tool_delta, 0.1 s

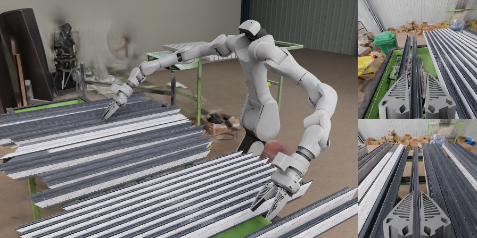R -459 768 2153, -60 71 -38, -54 0 84, 21. L 283 729 1062, -63 65 -42, -51 6 86, 63. Camera 955, 0 34 94, 100 0 0

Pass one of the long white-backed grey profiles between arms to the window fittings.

R512502478500500501505 L500500500500500500501
